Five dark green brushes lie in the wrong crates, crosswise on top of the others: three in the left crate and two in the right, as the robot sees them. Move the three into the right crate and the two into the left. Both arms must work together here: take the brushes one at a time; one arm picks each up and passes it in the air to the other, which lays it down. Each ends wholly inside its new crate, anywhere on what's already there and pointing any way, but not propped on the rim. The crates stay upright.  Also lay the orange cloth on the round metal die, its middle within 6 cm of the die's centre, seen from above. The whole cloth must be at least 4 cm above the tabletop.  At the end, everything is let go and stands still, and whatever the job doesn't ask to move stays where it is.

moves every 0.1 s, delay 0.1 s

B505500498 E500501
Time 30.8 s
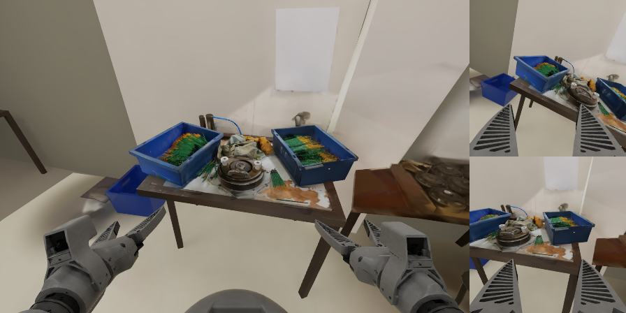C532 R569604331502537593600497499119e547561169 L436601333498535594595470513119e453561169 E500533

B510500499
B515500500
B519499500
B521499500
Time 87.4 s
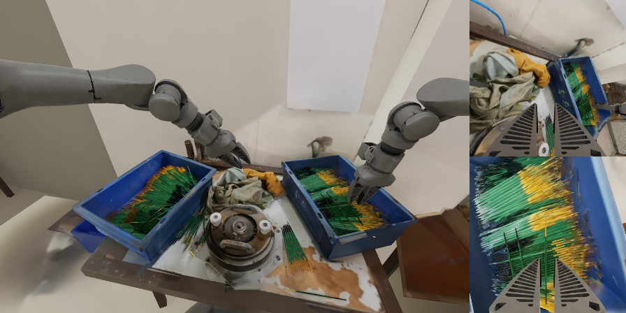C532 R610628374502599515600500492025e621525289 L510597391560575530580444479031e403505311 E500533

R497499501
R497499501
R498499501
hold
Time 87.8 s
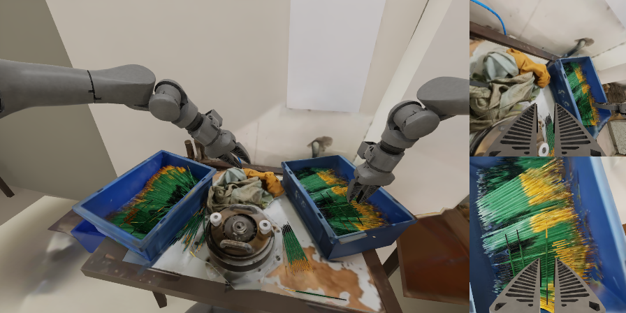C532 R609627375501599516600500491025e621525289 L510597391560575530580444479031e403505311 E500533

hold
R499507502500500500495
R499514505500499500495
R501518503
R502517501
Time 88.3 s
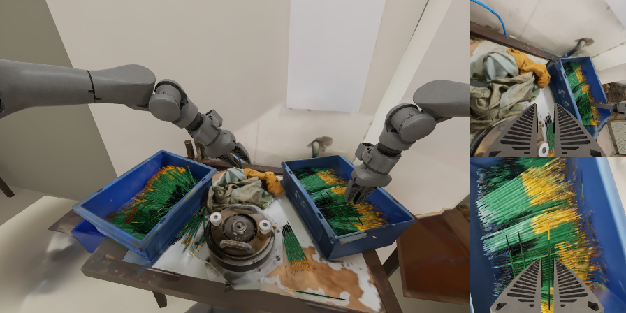C532 R608630376500599516600501492020e620526290 L510597391560575530580444479031e403505311 E500533

R502512501
R503508501
R503504501500499499480
R502502501500500499480
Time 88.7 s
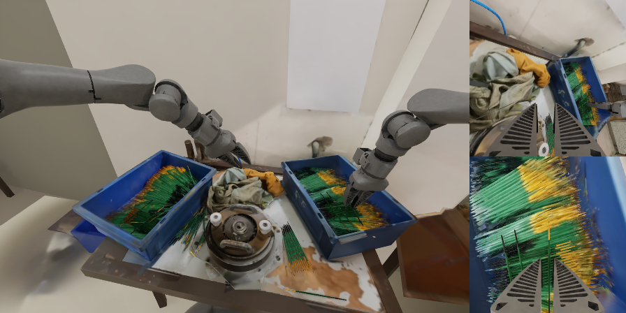C532 R608634376500599516600501492012e620527290 L510597391560575530580444479031e403505311 E500533

R502501501
hold
hold
hold
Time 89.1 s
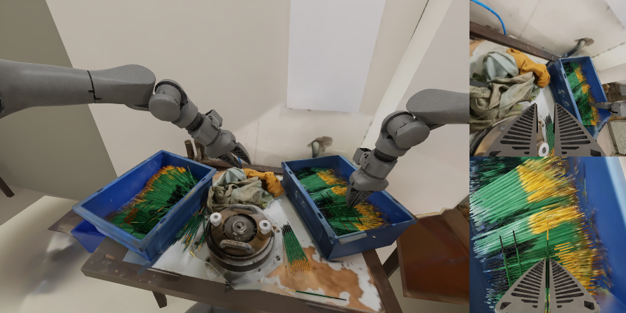C532 R609634376501599516600500492003e620527291 L510597391560575530580444479031e403505311 E500533

R500491500
R500482500
R499472500
R499466500
R499477501
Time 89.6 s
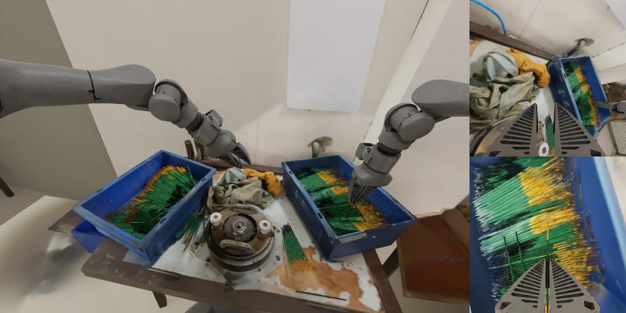C532 R609628376501599515600500492003e620525290 L510597391560575530580444479031e403505311 E500533

R499490502
R500497500
R500498500
hold
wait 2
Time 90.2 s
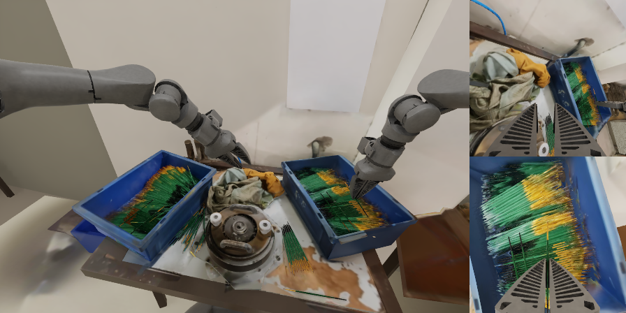C532 R609624376501599516600500492003e620523290 L510597391560575530580444479031e403505311 E500533

R495489500501499502498
R491480500502498505498
R478479501504498508498
R472482501505498508498
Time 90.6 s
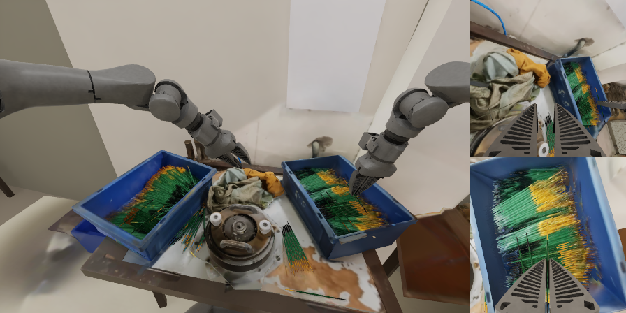C532 R606619376496598518600505494003e621522289 L510597391560575530580444479031e403505311 E500533

R468484502505498508498
R467488503504499507498
R464492503504499507498
R464494503504499507498
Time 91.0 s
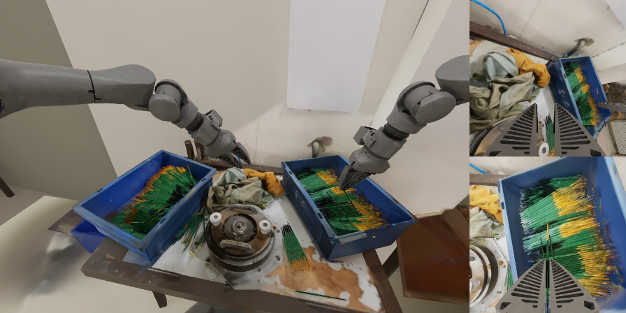C532 R593613377486596523599516497003e623522284 L510597391560575530580444479031e403505311 E500533

R464496503504499507498
R463497503503500506498
R462499501503500507498
R464502501503499506498
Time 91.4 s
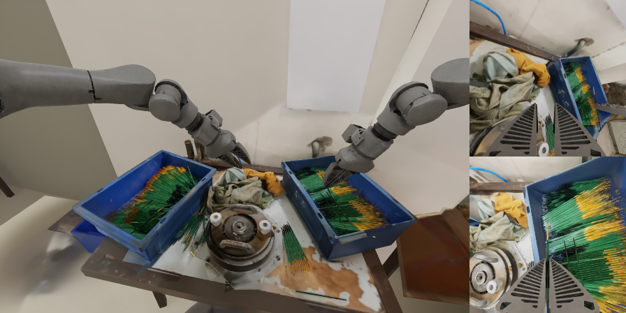C532 R578611378477593528597525499003e624523282 L510597391560575530580444479031e403505311 E500533

R463502501503499506498
R462502501502500506498
R462502501502500506498
R462502501502499506498
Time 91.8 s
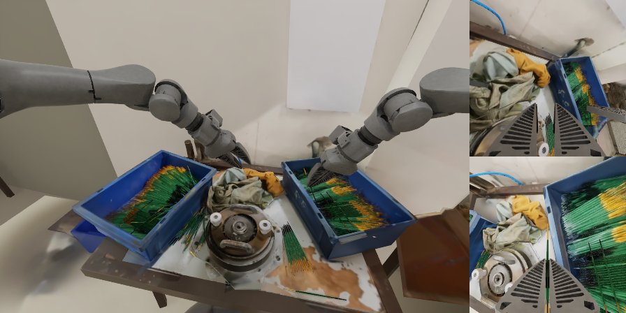C532 R564611379469590531595532501003e624525282 L510597391560575530580444479031e403505311 E500533

R461502500502499506498
R461502500502500506498
R460501500502500506498
R461501500502500506498
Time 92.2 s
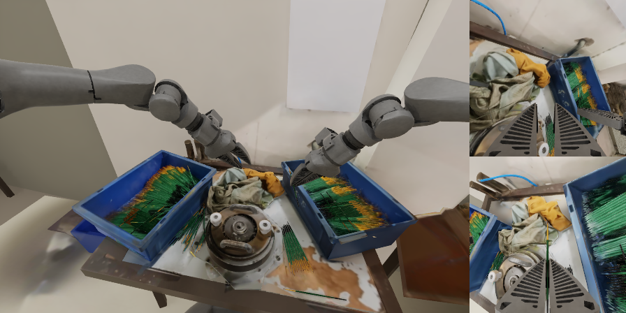C532 R549611380462586534592539503003e624526283 L510597391560575530580444479031e403505311 E500533

R461500499502499506498
R461498499502499506498
R462498499502500506498
R462496499501500506498
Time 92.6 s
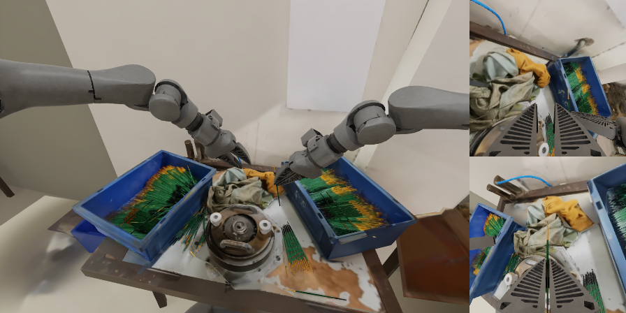C532 R534610381455581537588546505003e623527285 L510597391560575530580444479031e403505311 E500533

R461495498501500505498
R462494498502500505498
R467492496501500504498e495507508
R473491496500500503498e495506508
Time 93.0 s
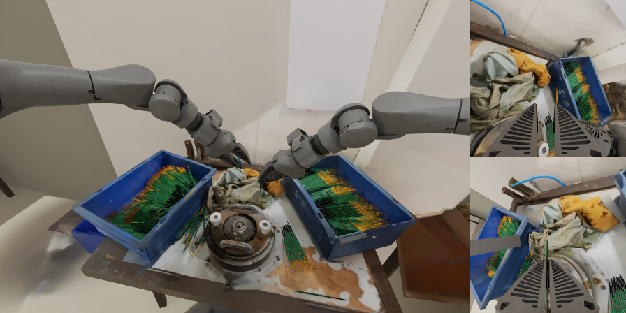C532 R519607381450577539585552506003e621527289 L510597391560575530580444479031e403505311 E500533

R479496495
R483496497500500502498
R485495498
R490497498
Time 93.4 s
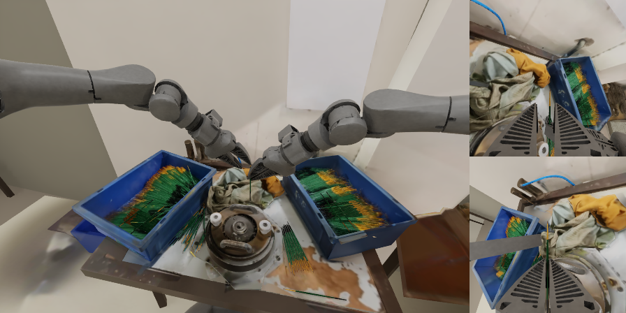C532 R512604380448576539584555506003e619528292 L510597391560575530580444479031e403505311 E500533

R489493498
R486488497
R489490499
R496496500
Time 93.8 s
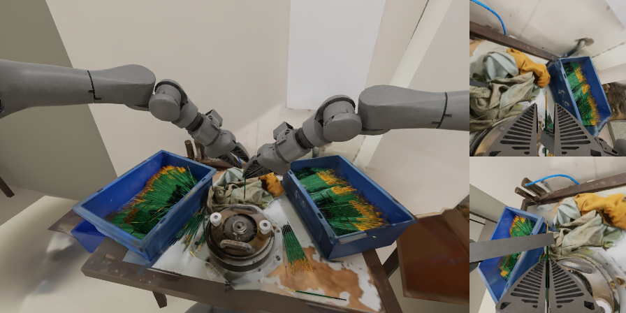C532 R507601379447575539583555506003e618527293 L510597391560575530580444479031e403505311 E500533

hold
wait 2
L500500500500500500495
L500500500500500500495
L500500500500500500494
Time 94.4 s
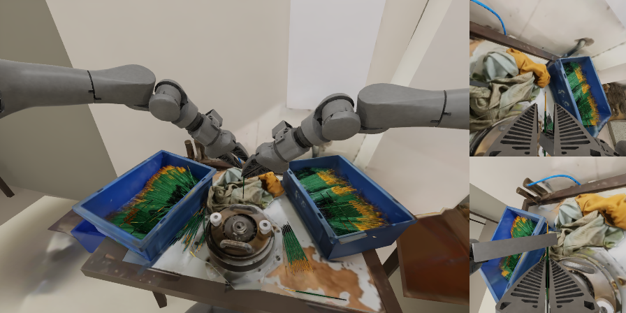C532 R506600379447575539583555507003e618527294 L510597391560575530580444479028e403505311 E500533

L500500500500500500494
L500500501500500500494
L500500501500499500494
L500500500500499500494
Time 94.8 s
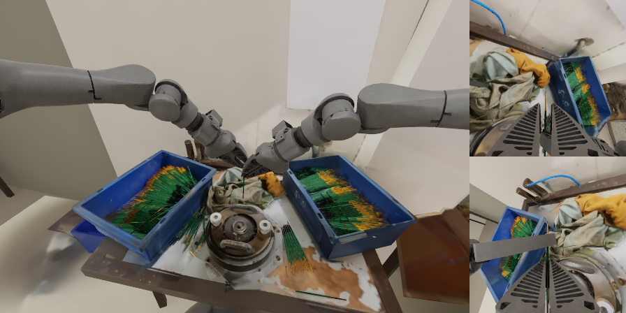C532 R506600379447575539583555506003e618527294 L510597391560575530580444479018e403505311 E500533

L500500499500500500494
L500500500500500500495
L500500500500500500495
L500500500500500500495
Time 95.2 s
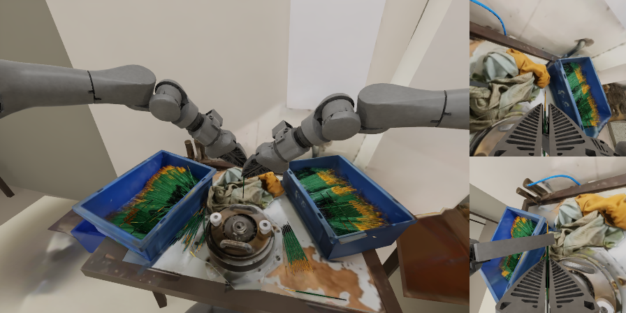C532 R506600379447575539583555506003e618527294 L510597391559575530580444479008e402505311 E500533

L500500500500500500495
hold
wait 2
R500500500500500501522 L500500500500500500507
R501499499500500501522
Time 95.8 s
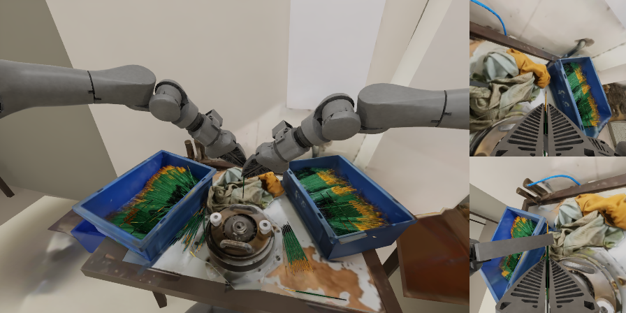C532 R506600379447575539583555506005e618527293 L510597391559575530580444479004e402505310 E500533

R504495497500500500516 L491501500500501502500
R506491494 L482501499500502503500
R505493495 L471501499499503505500
R503495497 L464501499499504506500
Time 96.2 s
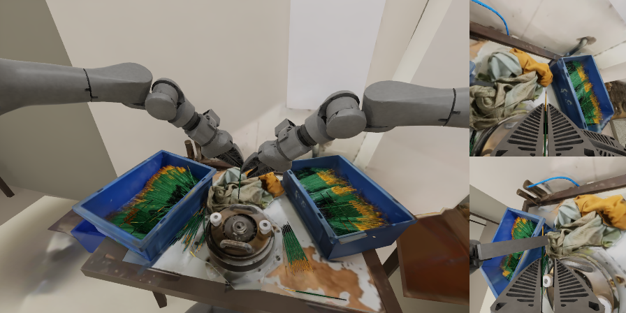C532 R508598379447575540583555506023e619526292 L505598390558576528582446478004e402504310 E500533

R501498497 L472500500500503505500
R501498497 L471502500500503505500
R501498497 L466503499499504506500
R501498497 L462503499499504507500
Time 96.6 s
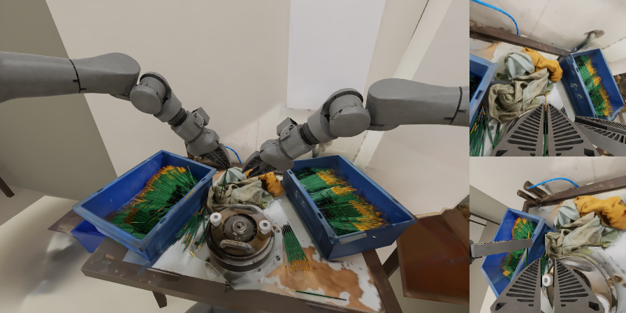C532 R509597378447575540583555506023e620526291 L493599390553581525584452474004e400503308 E500533

R501498497 L463503499499504507500e495503497
R501498498 L463504498499504507500e495504497
R500498498 L461511495498503507500
R500498498 L462509496499503506500
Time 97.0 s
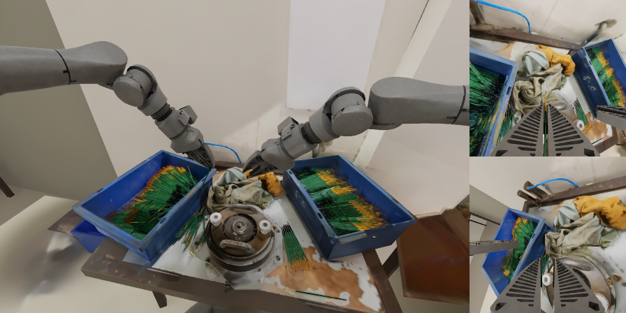C532 R510596378447575540583555506023e620526290 L478600390546586522587461470004e399502307 E500533

R501498498 L463506498500503506500
R501499498 L464506498499503506500
R499500498 L465507498499504507500
R498501499 L465508498499504507500
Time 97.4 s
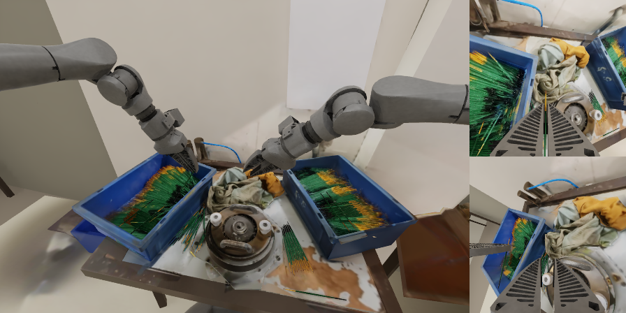C532 R510596378447575540583555506023e620526290 L463604389539590519589468466004e398502306 E500533

R498501499 L467509497499504506500
R499502500500500501505 L466512497499503506500
R499503501500500501505 L466514497499503506500e502493499
R499503502 L467514497499503506500e503491500
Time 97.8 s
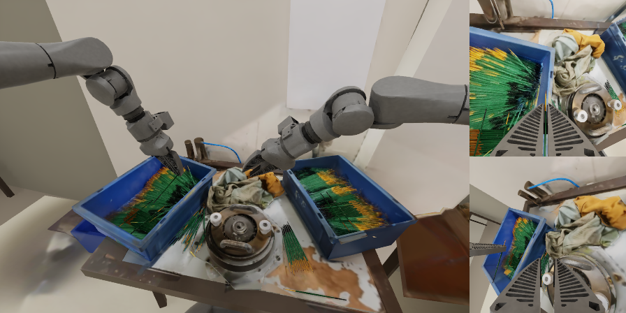C532 R509596377447575539583556506025e620526290 L448609388532594516589476461004e398502306 E500533

R499503503 L471507504502503506500
R499503503 L471512503501503506500
R500503503 L470517500500503506500
R500503503 L472521500500503506500
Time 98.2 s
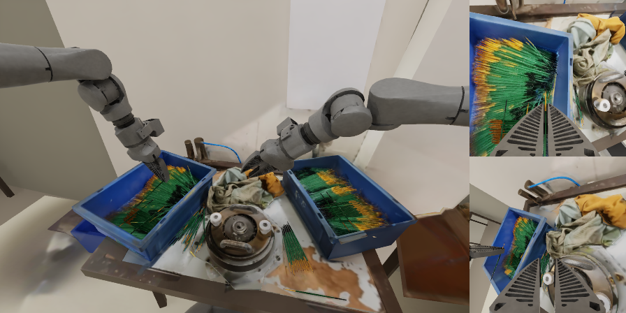C532 R508597377446575539582556506026e620526291 L435614388524596515589485457004e398501306 E500533

R500503504 L474524499500503506500e503500503
R500503504 L475525499500502505500e504500503
R500503503 L481521505502503505500
R500503503 L482526504502503505500
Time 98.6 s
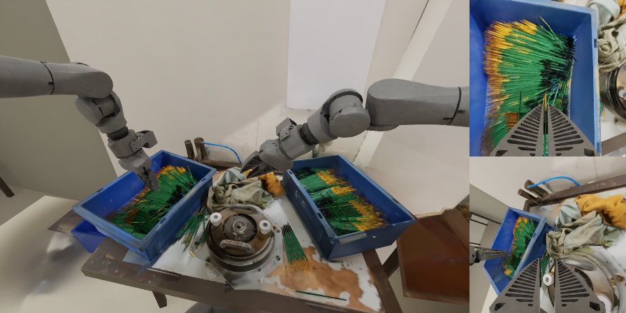C532 R508597378446575539582556506026e619526291 L424625387516598514589492454004e399503307 E500533

R500504503 L483531500500502504500
R500504504 L486534499500502504500
R500504504 L489535500500502504500
R501503503 L493527500500501503500
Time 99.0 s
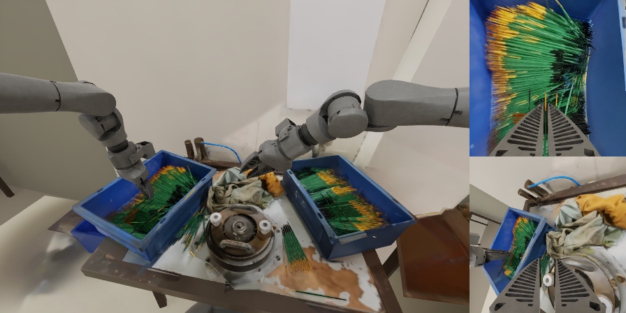C532 R508598378446575539582556506026e619527292 L418636388511598514588498452004e400507309 E500533

R500503503 L496523501
R500504503 L497525501500501502500
R500504503501500500505 L498521501
R500504503501500500505 L499516501
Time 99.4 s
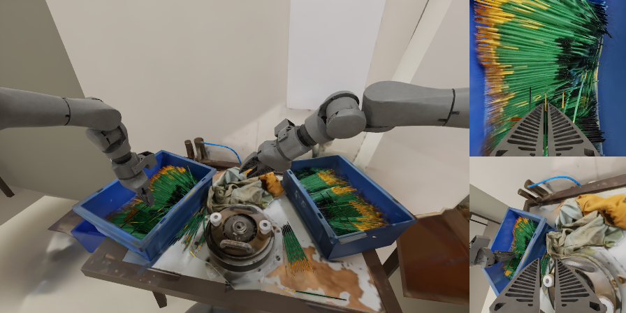C532 R507598379446574539582556506027e619527292 L416646388508599514587500451004e401512311 E500533

R500505503 L499507502501500501514
R500505502 L498502501501500501512
R500505503 L500495501500500500508
R500504503 L499489501
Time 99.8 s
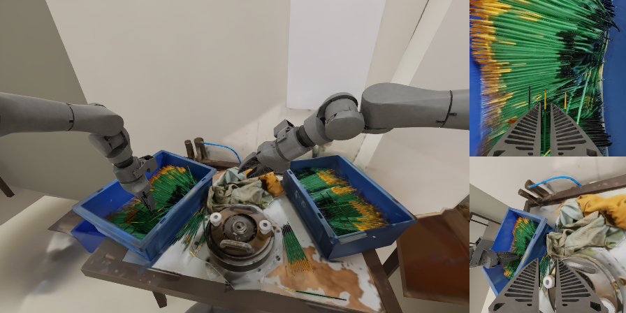C532 R507599379446574540582557507030e619527292 L416649388507599514587501451015e401513312 E500533

R501504502 L493484500
R501504502 L488483499
R501504502 L490488499
R501504502 L489494499500500500511
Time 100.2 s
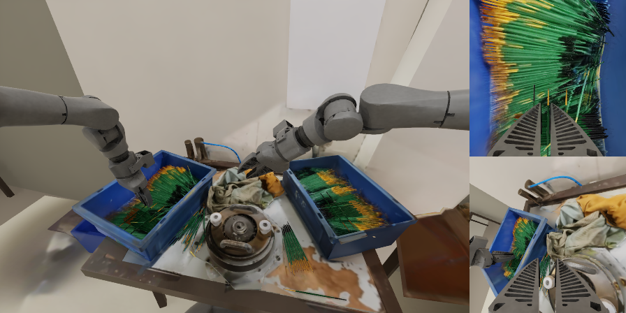C532 R506599380446574540582557507030e618527293 L413643388508599514587500451015e400511310 E500533

R501504502 L488499498500501500511
R501503501 L488499500500500500507
R500502501 L491499501
L492499501
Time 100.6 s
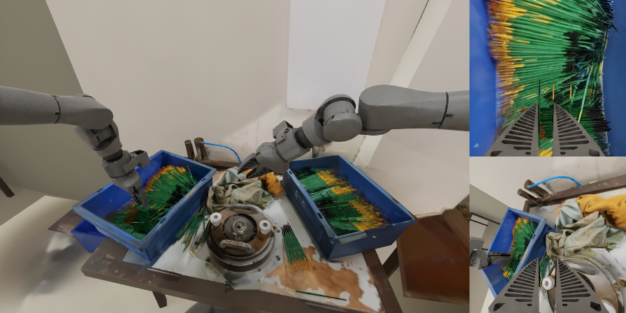C532 R506600380446574540582556507030e618527293 L409643386508599513587500451025e399510309 E500533

L493499501
L493499502
L493499502
L493499502
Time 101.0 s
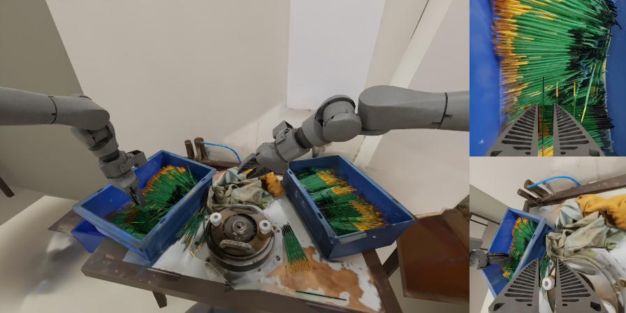C532 R506600380446574540582556507030e618527293 L407643386508599513587500451025e399510309 E500533

L495499502
L498499502
L499499502
L499499502
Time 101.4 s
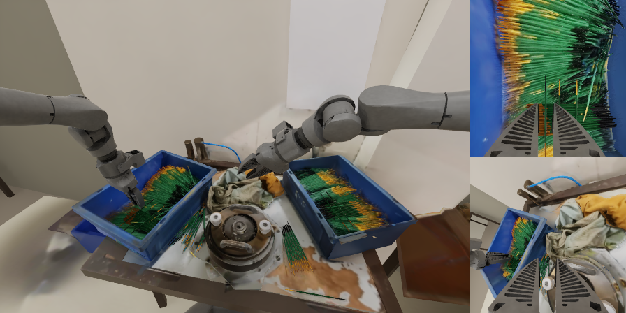C532 R506600380446574540582556507030e618527293 L406643386508599514587500451025e398510308 E500533

L499499502
L499500502
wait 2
L502503505
L505506511501499501500
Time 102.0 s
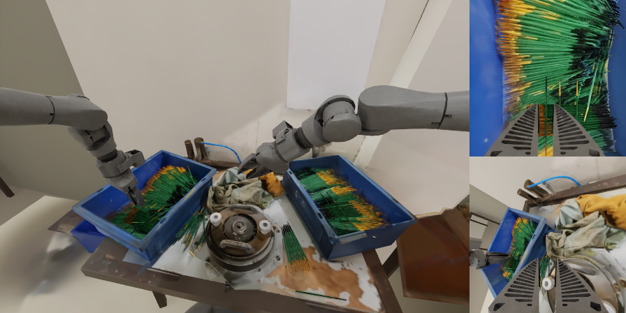C532 R506600380446574540582556507030e618527293 L405643387508599514587500451025e399510309 E500533

L509512512500499500495
L509516511500499500495
L507516507
L505515503
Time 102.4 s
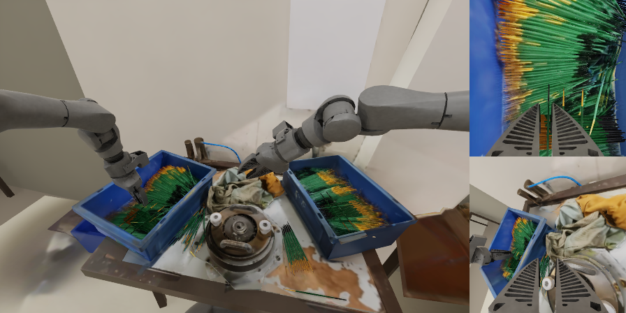C532 R506600380446574540582556507030e618527293 L407647391507599515588501452020e403513313 E500533

L504511501
L504507500
L503503501500500499495
L503502501500500499495
